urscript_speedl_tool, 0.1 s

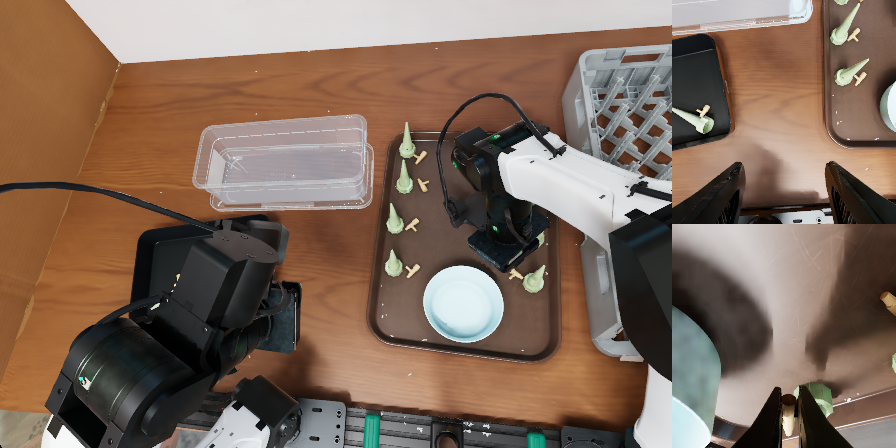R 137 709 211, 10 96 -26, 77 9 63, 8. L -170 504 128, 8 87 49, 99 0 -16, 43. Camera 754, -18 91 39, 98 19 0

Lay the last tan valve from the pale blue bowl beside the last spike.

speedl(in_tool([-0.016, -0.004, 0.056, 0.02, -0.04, 0.01]), a=5) # right
rq_move(247) # right
speedl(in_tool([0.000, 0.000, 0.000, 0.00, 0.00, 0.00]), a=5) # left
rq_move(135) # left
